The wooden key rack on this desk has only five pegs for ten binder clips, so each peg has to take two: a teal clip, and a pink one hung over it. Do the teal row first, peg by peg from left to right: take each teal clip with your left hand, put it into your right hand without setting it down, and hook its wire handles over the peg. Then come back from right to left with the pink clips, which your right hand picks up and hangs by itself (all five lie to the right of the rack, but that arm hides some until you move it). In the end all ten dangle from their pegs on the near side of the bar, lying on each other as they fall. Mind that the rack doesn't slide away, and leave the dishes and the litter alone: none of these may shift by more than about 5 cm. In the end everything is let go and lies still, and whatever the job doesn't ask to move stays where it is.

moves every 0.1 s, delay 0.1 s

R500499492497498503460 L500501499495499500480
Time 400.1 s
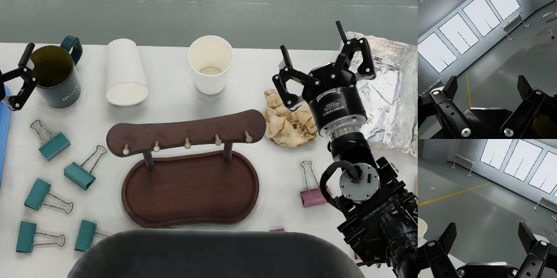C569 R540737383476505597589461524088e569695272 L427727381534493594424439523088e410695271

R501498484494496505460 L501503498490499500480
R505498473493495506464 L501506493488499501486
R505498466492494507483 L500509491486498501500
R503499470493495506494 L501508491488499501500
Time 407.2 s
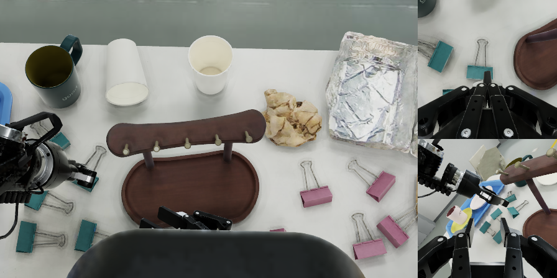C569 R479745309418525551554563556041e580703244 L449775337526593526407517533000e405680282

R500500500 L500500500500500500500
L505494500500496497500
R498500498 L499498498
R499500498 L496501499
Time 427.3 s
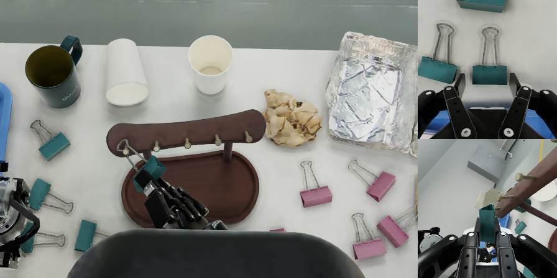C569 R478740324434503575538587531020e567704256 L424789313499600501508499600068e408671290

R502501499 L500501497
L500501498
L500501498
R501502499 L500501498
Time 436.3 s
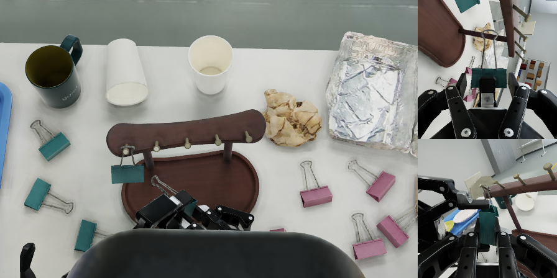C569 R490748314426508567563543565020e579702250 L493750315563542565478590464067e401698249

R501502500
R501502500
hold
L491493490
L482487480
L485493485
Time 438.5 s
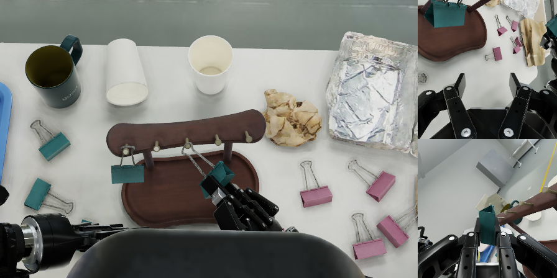C569 R500730321433495574542579544020e586700245 L474754307575563519435569530067e388677264

R477497510494502507490 L487509506507516509500
R477498510494502508490 L488509505507516509500
R476501508494502508490 L488509505506516509500
R476502508494503507490 L488510505506516509500
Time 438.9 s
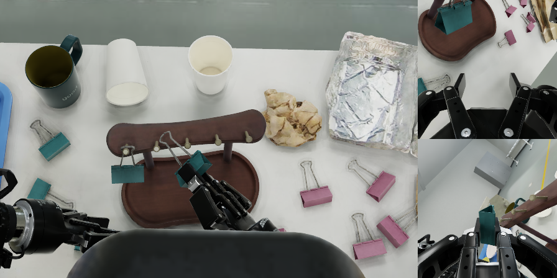C569 R492731325436495577535587535020e578703247 L468759308569572508436557551067e390674270

R479503507494503507490 L489510506507516508500
R482504507493502507490 L489510505506516508500
R488505506493503507490 L489510505506516509500
R492505505494503507490 L489510506507516509500e511491520
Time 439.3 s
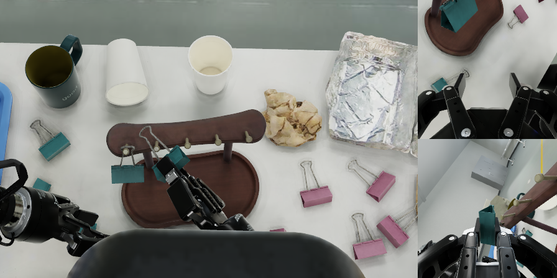C569 R485734328440497580528593525020e570706247 L462764309560580499443543570067e393672276

R496504501496502504490 L490511506506516509500e512490520
L491509509507516509500
Re503498506 L493509507507517508500
Re503498507 L492511504506517508500
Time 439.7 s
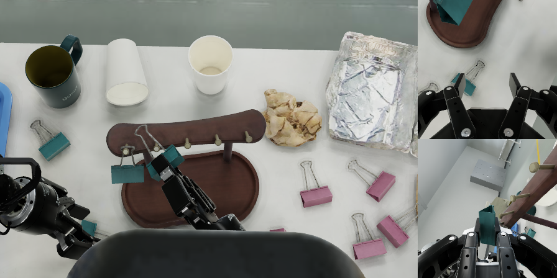C569 R484735328441498581525595520020e567706247 L457770310548588494457529586067e398670282

R501497503 L493511505506516508500
L494511504506516508500
L495511504506516508500e517494516
L495511504506517509500e518494516
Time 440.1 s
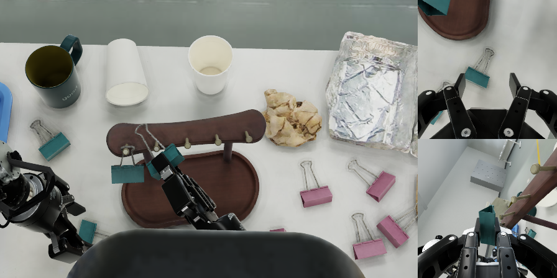C569 R484735328441497581525595521020e567706248 L452775310535593491476518595067e403669287

L497509507507517509500
L499510505506516508500
L500506502503509505500
Re503498506 L501505503504508504500
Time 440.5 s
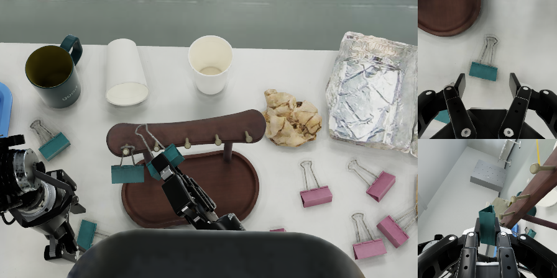C569 R484734328441497581525594521020e568706249 L451779312523597493494509599067e409669291

Re503498507 L498507502504511505500
L501507500503510505500e514497509
L502503502502506503500e512496508
L504502504503507503500
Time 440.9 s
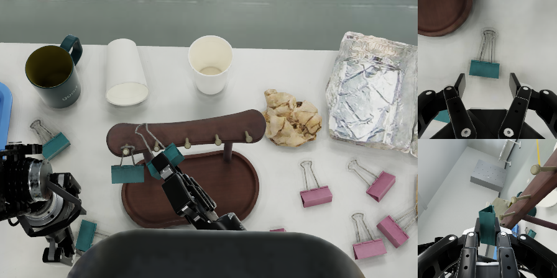C569 R484734329441497581525594522020e568705250 L450782312515599495505504600067e413669293

L502504503504508504500
L502506501503509504500
L502505500502508504500
L502502501502504502500
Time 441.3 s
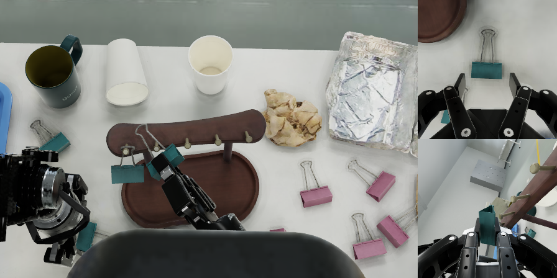C569 R484735328441497581525595521020e568705250 L449784312509600498516501599067e416669295

L502500501
hold
hold
hold
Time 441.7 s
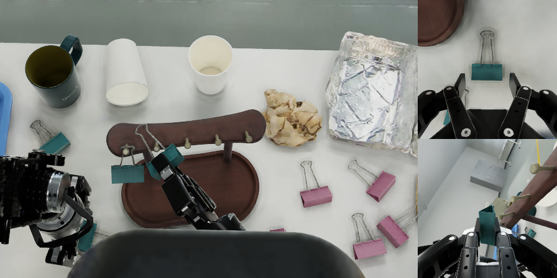C569 R484734328441497581525595521020e568705251 L450784312509600499518500598067e417669295

R500504500 L500502501500502500500
R500507501500499499490 L499504502
R500508502 L500505500
R501507503 L501506498
R501508502 L502506497
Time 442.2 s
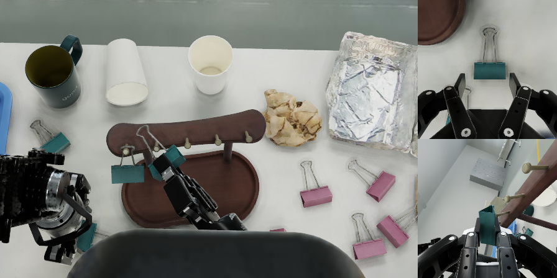C569 R485737329440498580526594522020e567705251 L449786314509600499519499598067e417670295

R502508501 L501506497
R504506497 L501506498
R506504494 L501505498e507502502
R506505493 L502504497e507500502
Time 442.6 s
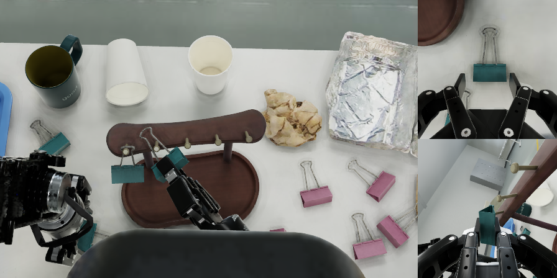C569 R486739328440497580525594522020e567706250 L449788312509600498519500598067e419671295

R504504496 L503501501
R503503496 L502501502
R504503495 L501502501
R505503494 L502503499
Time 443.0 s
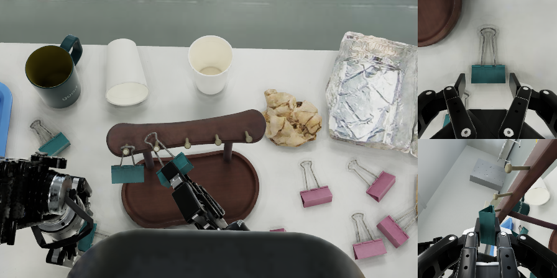C569 R487740327440498580525594522020e568706249 L449788314509600499519499598067e420672295

R505503494 L502503498
R503502496 L501503498
R501502498 L501502498
R500501499 L501501498
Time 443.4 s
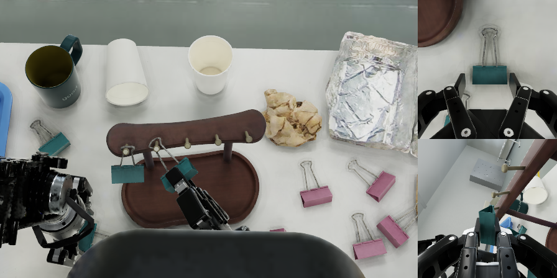C569 R489741325440497580525594522020e569706248 L450789313509600499519499598067e420672295

L501501498
L501501498
hold
hold
hold
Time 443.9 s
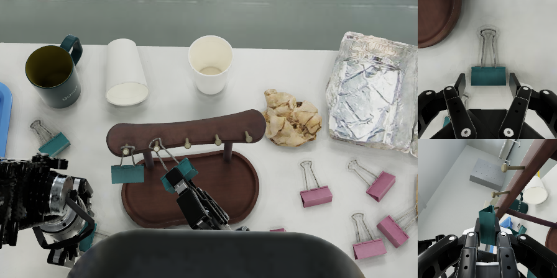C569 R489741325440498580525594522020e569706248 L450789313509600499519499598067e420672295

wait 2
R500500499500500500520 L500500500500501501460
R500500499500500500520 L500500500500501501460
R501500500500500500517 L500499501500500500460
L500499501500500500460
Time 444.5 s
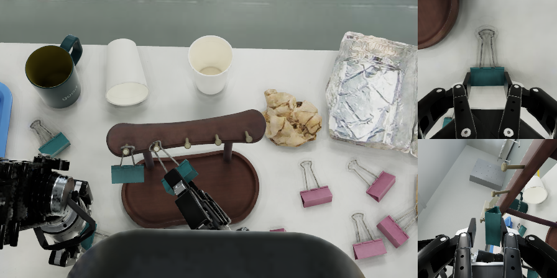C569 R489741325440498580525594522039e569706248 L450790313508600498520500598050e421672295

L500499501500500500460
L500499501501500500460
hold
R500507500497500498500 L499489501
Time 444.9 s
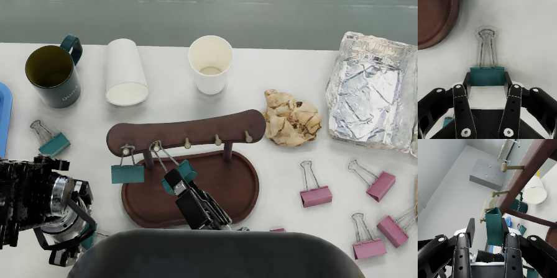C569 R489741325440498580526594522040e569706248 L450789312509600499520500598050e420671295

R500515500494500495500 L500479501
R500518500493500494500 L500483502499495497490
R500517501492500493500 L499491502498491495490
R501510499496499495500 L497494500497487493490
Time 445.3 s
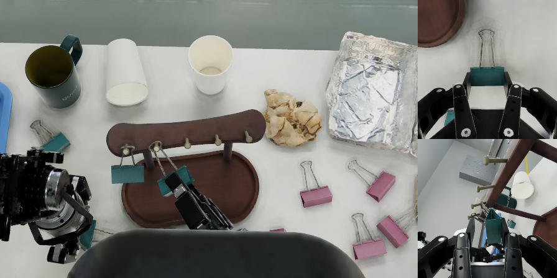C569 R489749325441512580534594510040e570705248 L450783313512599498514501599050e416668295

R502501498502498498500 L498494498496485491490
R503500495504497497500 L497495496496484491490
R504500494504497496500 L497495496496484491490
R505500495504497496500 L497496494495484491490
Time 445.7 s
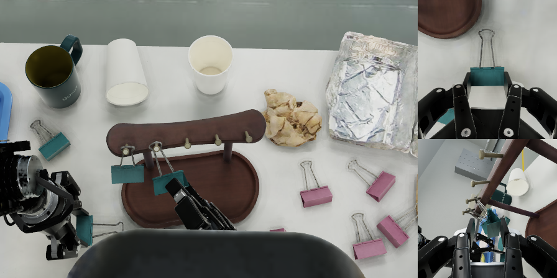C569 R490749323439512578537592515040e573705249 L451780313527596496492506599050e409667292

R504500495504497497500 L497496494495484491490
R503499495505497497500 L497496494495484491490
R502498494505497496500 L497496494495484491490
R502498494505497496500 L497496494496483492490
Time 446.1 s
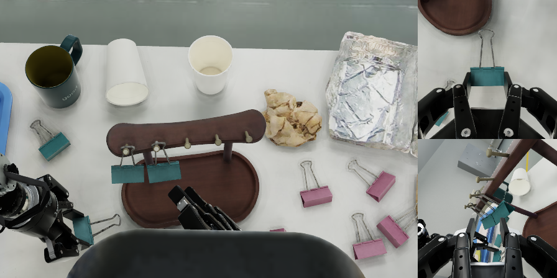C569 R490749320436510576541588523040e575704249 L451778312541591497471516594050e403668287

R501497495505497497500 L498496494496483492490
R501497496504497497500 L499495493495484491490
R500497496504497497500 L499495493495484491490
R500497496505497496500 L500494493495484491490
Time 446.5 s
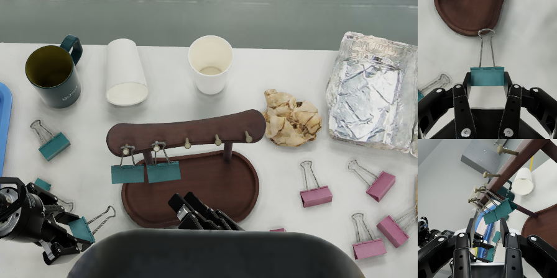C569 R490748317433509573544585530040e577703249 L451775311552585503452527584050e397669282

R499496495505497496500 L501494493495484491490
R499495495504498497500 L501494493496484491490
R499496496504498497500 L501493493496484491490
R498496496505497496500 L502492493495484491490
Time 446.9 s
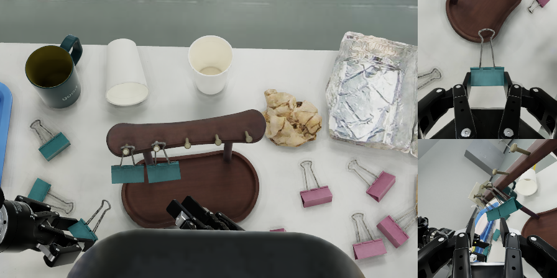C569 R490746315430508571547581537040e579702250 L453771309562577511439539569050e392670276

R498495496505497496500e505496508 L503492494495484491490
R498495496504497497500 L503491494495485491490
R498495497504497497500 L504490495495485492490
R498495497505497497500 L505489496495484492490
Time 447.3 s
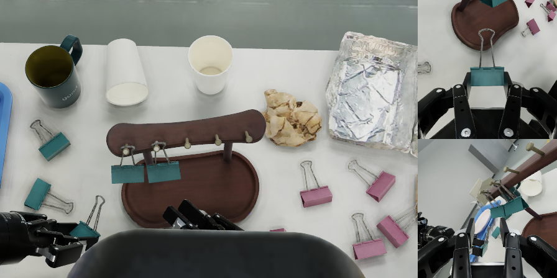C569 R488745313428508568549576543040e580701252 L455766308568570521431552551050e388670271

R497494497505497497500 L506488496495484491490
R497495497505497496500 L506488496495484491490
R496495497505497496500 L507488496495484491490
R496495498504497497500 L508487496495484491490
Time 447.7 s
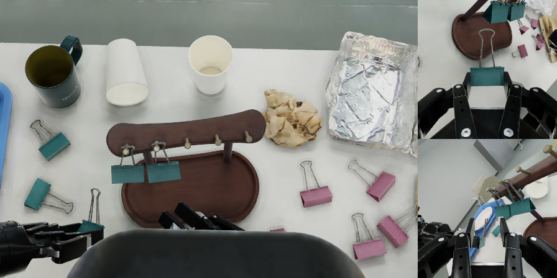C569 R487743311425507566551570551040e582700254 L458760309571562533430565530050e385670266

R496494498504497497500 L508486497495484491490
R496495498505497497500 L509486498495485491490
R496496498505497497500 L509486498495485491490
R496496499504497496500 L510485499495484491490
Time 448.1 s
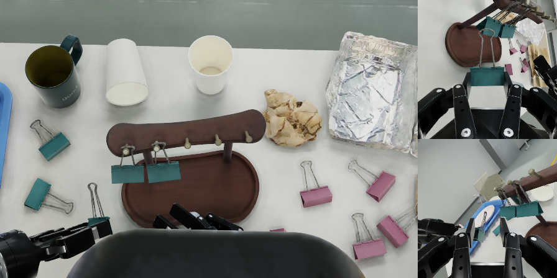C569 R485741309422507563552564557040e582699256 L462754309570554546435575510050e384670261

R495495499504497496500 L511485499495484491490
R495496499505497497500e500500500 L511486500495485490490
R495497499505497497500e500500500 L511486501495485490490
R495498499504497497500 L512487501495485490490
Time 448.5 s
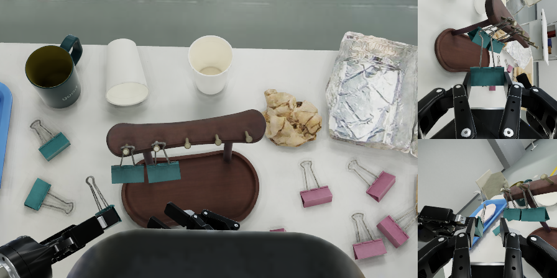C569 R483740309420507560552557563040e583698258 L465747311564548560446584491050e383672258

R494496499504497497500 L514487500494485490490
R494497501504497497500 L513489501494485490490
R494498501505497497500 L513489502495485490490
R494498502505497496500 L512492502495485490490e509523484
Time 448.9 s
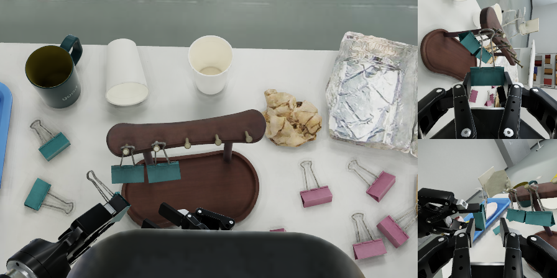C569 R481739309418508556552551569040e583698259 L469741314555544571462589474050e385678255

R493498502504497497500 L512494502495485490490e511526480
R492498503505497497500 L509500500494485490490
R492499503505496497500 L509501501494485489490
R489499506503498498500 L507501500496491493490
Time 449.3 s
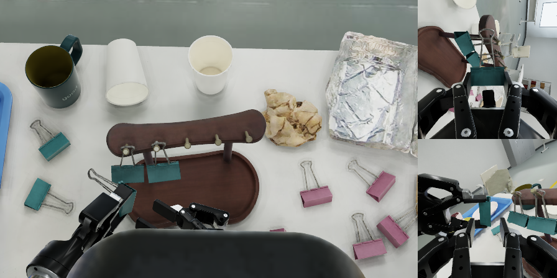C569 R478739310416509553551544574040e581697262 L472739316544542579481591462050e389686249

R488500507 L505501497498498497490e506510483
R487499506 L501501498e503506482
R489499506 L501505494
R491499505 L502503496
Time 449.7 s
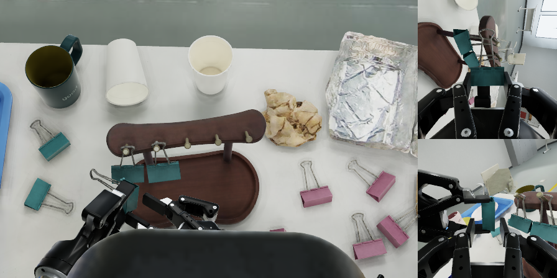C569 R474739312416509553551542574040e578698264 L473740316543542580484591461050e391690245

R492499504 L501500498
R493499504 Le502503490
R493499504 Le503504488
R493499504 L501503496
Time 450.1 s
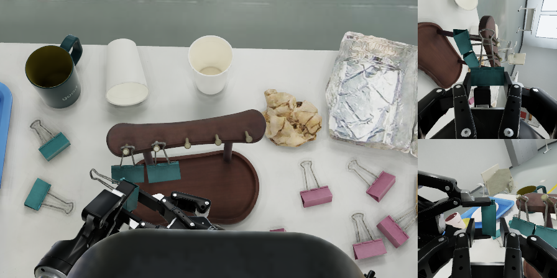C569 R472739314416509553551543575040e575698265 L473740316544542580484591460050e392690243

R495499503
R497499501
hold
hold
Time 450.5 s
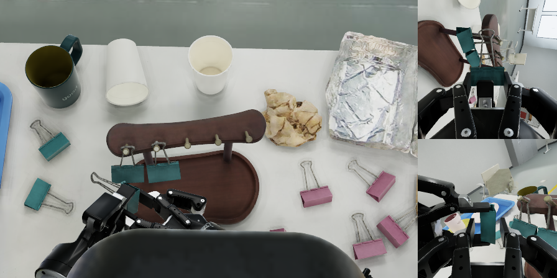C569 R471739314416509553551543575040e574698265 L473740316544542580485591460050e392691242

hold
hold
hold
hold
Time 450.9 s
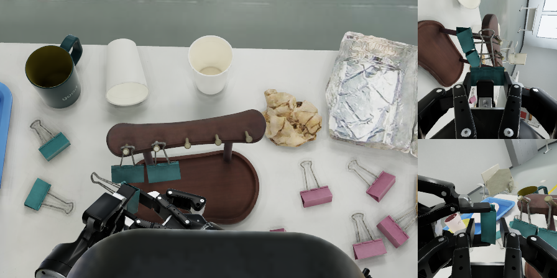C569 R471739314416509553551543575040e574698265 L473740315544542579484590460050e392691242

R500499501500500500460
R500499500500500500460
R500500500500500500474
R500499499500499501480
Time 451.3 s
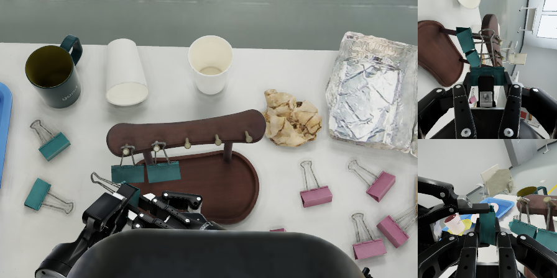C569 R471739315416509553552543574020e574698265 L473740315544542579484591460050e392691242

R500499499500499501480
R499500499500500500480
hold
hold
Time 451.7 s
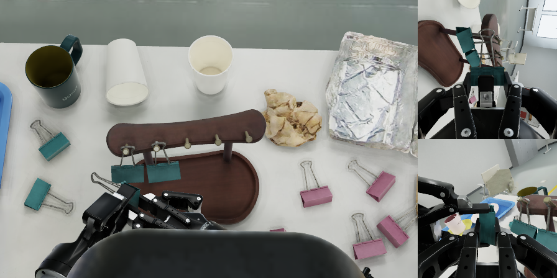C569 R471739315416509553551543575020e574698265 L473740316544542579484591460050e392691242

hold
hold
L500500500500500500519
L500500500500500500519
L500500500500500500516
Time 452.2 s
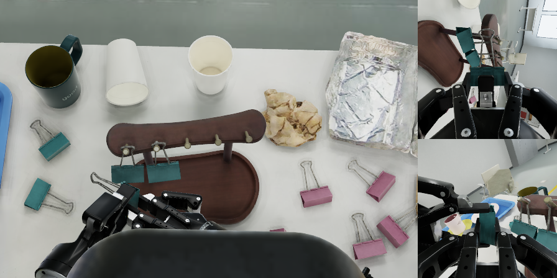C569 R470739314415508552551543575020e574698265 L473740316544542579484591460064e392691242

R502501502
R502501502
R502501501
hold
L494494488
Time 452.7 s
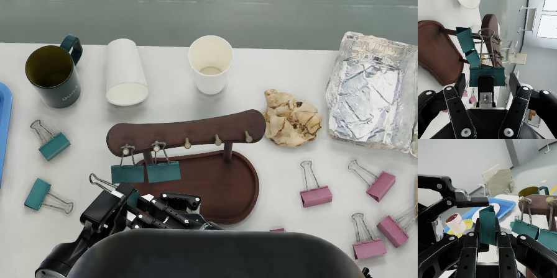C569 R470739314415509552551543575020e574698265 L473740316544542579484591460067e391690241

L488487476
L490493482
R501499501498502503490 L483506490497501506500
R503498501496504506490 L475511493496502510500
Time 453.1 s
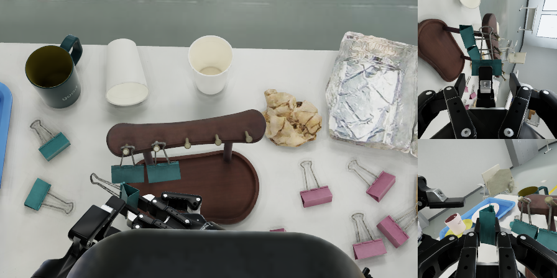C569 R471739315416508554551544574020e574699264 L469738309543544578482590459067e388686238

R505498499495504507490 L471517500496503511500e489484497
R508497499495504507490 L472521507497503510500e493490500
R510496500495504506490 L471525508496502510500
R513495500495504506490 L473523513496502511500
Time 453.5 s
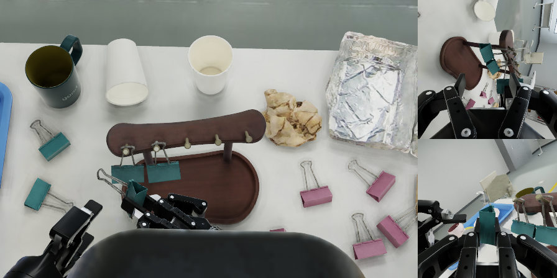C569 R474737315419503558550554567020e575700261 L458746310539555574468583455067e385681239

R515494501495505507490 L475520519497502511500
R516495502495505507490 L476520520497502511500
R515495502495504507490 L478519523497502511500
R516494503495504506490 L480518525496502511500e505507513
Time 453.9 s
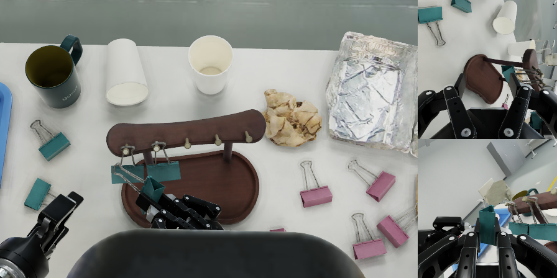C569 R480734316423499564548564559020e578701257 L448756317531565569453574451067e385681245

R517494503495504506490 L482517526496502510500e507510514
R517494505495504507490 L485518527496501511500
R516495506494505507490 L486517529496501512500
R514495505495504506490 L490512529497502510500
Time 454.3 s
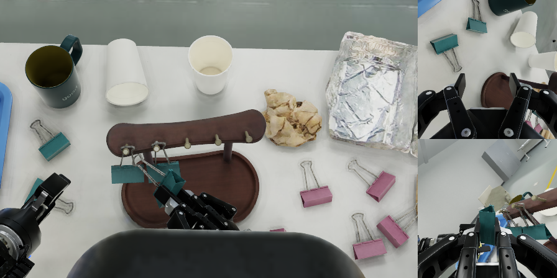C569 R487732318428496569545573551020e581701254 L440765327520575563441561447067e388684252

R512495506495504506490 L490512530496502510500
R512497509494505507490 L490514532495501512500
R509497507495503506490 L494510530497501510500
R507499509494504506490 L497509530496500510500
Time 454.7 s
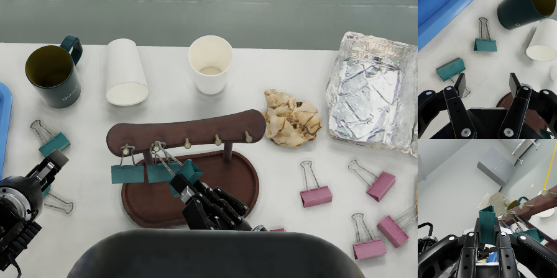C569 R492730321432495574540581543020e582701251 L436771338509581558431547445067e395687263

R507500512493505507490 L495512529494500512500
R503500508495503506490 L500507526496500508500
R501502507496503505490 L501506521496500507500
R500504507495504506490 L500508517495499508500e524497528
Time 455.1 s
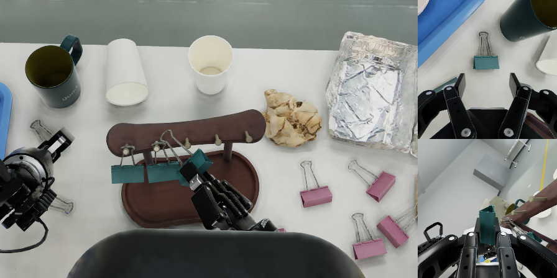C569 R495730325438495578536587534020e581702250 L433776346496586550426531440067e404688274

R498503506495503505490 L502506517496499507500e524496527
R498503505496502504490 L502502518497500506500
R499504505497502504490 L502504512496499505500
R499505503497502504490 L502505507496499504500
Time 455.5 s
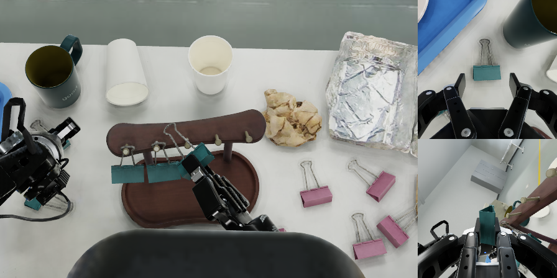C569 R495732328442496581531591527020e578703249 L432779351486589544424519437067e413688281

R499504502497502503490 L503504505497499503500
R499503502497502503490 L502504504497499504500
R499504502497501503490 L502504504496499504500
R499504502497501503490 L503504505497499503500
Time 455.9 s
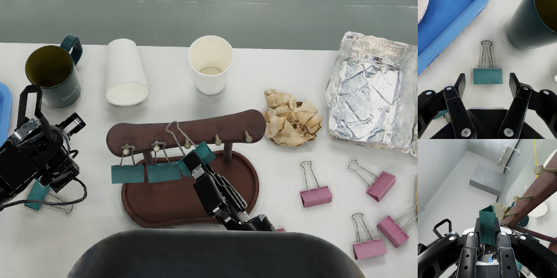C569 R495734329444497583527594522020e576704248 L432782352480590539425511435067e420688285

R499503501498501502490 L503502505498500502500
L503501503
L502499503
L501499502
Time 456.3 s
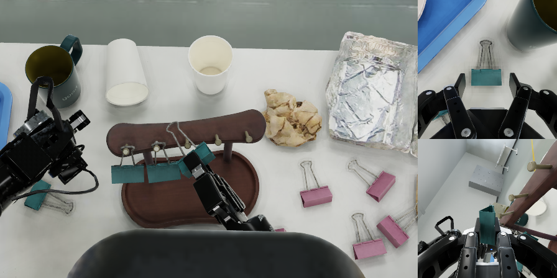C569 R495735329445497583526594520020e575704248 L433783353478590537425508435067e425688286

hold
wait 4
R500503501500501500490 L500502500
R501506502501502500490 L500504500
R501507502 L500505500
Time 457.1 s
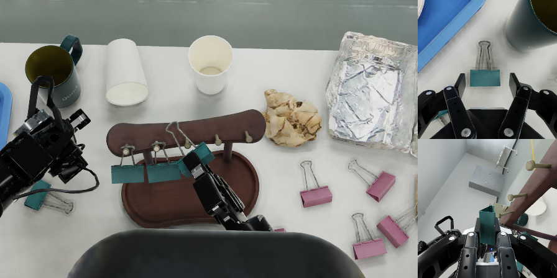C569 R495736330446497584526594521020e574704248 L433783354478590537425509435067e426688286

R501508502 L500505499
R502508501 L500505499
R503507501 L500506499
R504505497 L500506499
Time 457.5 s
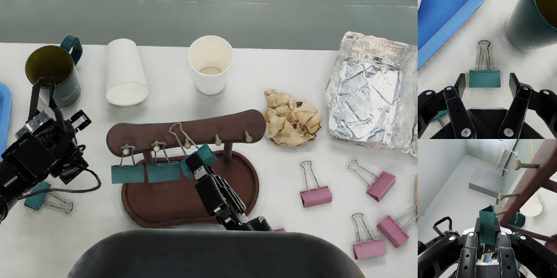C569 R496739330446496584526594521020e572705248 L433785354479590537425509435067e428689286

R505504494 L500505499
R506504494 L500504499
R504502497 L500502499
R504502497 L500502499
